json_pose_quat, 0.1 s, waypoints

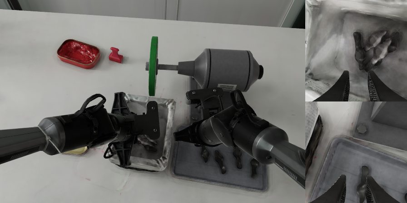R 319 -127 78, 33 11 -94, 26 -97 -3, 23. L 315 47 79, 44 -17 -88, -89 -19 -41, 22. Camera 1 -38 724, 53 6 -85, 10 -99 0
{"right": {"position": [0.319, -0.127, 0.078], "rotation": [0.036, -0.976, -0.126, -0.175], "gripper": 0.023}, "left": {"position": [0.315, 0.047, 0.079], "rotation": [0.083, -0.735, 0.633, -0.229], "gripper": 0.022}}

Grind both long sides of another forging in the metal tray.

{"right": {"position": [0.299, -0.146, 0.052], "rotation": [0.010, -0.986, -0.081, -0.143], "gripper": 0.024}, "left": {"position": [0.317, 0.045, 0.077], "rotation": [0.083, -0.734, 0.633, -0.232], "gripper": 0.024}}
